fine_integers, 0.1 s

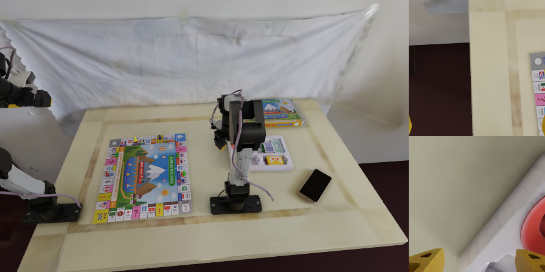R 261 -342 78, -3 -1 -100, 52 -86 -1, 49. L 275 390 328, 52 0 -85, -1 -100 0, 94. Camera -437 -198 863, 70 -4 -72, -5 -100 1
26056,-34231,7772,30252,8399,-552,4902,27525,39046,32782,-30233,174,-8493,9400

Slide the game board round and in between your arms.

25782,-31152,8673,30695,6347,-161,4356,27528,39046,32794,-30230,177,-8500,9400
